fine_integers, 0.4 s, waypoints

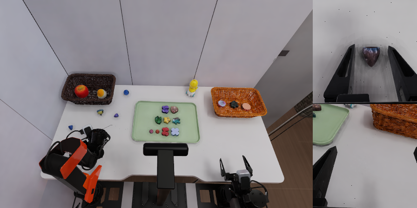R 127 -319 125, 100 7 -6, 8 -98 19, 94. L 274 368 19, 69 42 -59, 53 -85 0, 41. Camera -111 29 900, 56 0 -83, 2 -100 2
12692,-31923,12470,22021,2877,20951,9360,27427,36803,1857,-25008,-7101,-12716,4064

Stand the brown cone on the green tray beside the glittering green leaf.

12692,-31923,12470,22021,2877,20951,9360,27409,36871,1586,-25081,-7082,-12611,0
